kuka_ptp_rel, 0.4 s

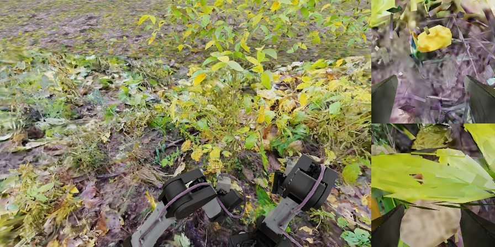R joints -52 91 19 23 -20 -22, 215 -429 99, 65 -27 -71, -38 -93 0, 58. L joints -70 127 55 20 -38 -39, 225 -136 51, 74 -24 -63, -31 -95 0, 71. Camera -197 80 987, 71 -10 -69, -14 -99 0

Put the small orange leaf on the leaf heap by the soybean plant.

R: GRIP(51.3)
L: PTP_REL {A1 1.17, A2 4.25, A3 2.73, A4 1.57, A5 -0.01, A6 0.17}
L: GRIP(71.9)
